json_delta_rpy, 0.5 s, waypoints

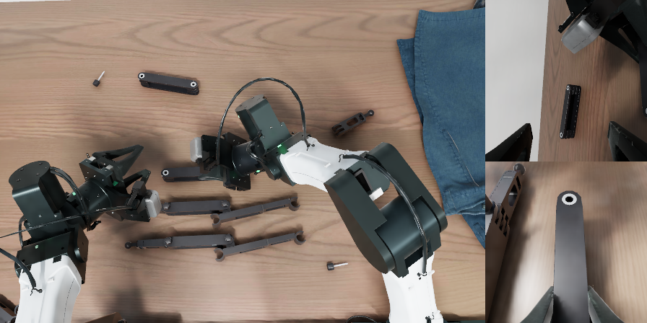R 325 109 29, -3 81 -58, 100 4 0, 19. L 300 205 162, 71 -59 -39, -51 -6 -86, 52. Camera 30 19 907, 34 1 -94, -2 -100 -2

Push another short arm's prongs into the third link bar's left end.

{"right": {"position": {"x": 7.6, "y": -4.4, "z": 10.3}, "rotation": {"roll": -0.5, "pitch": -1.5, "yaw": -1.4}, "grip": 0.57}, "left": {"rotation": {"roll": 0.0, "pitch": 0.1, "yaw": 0.0}}}
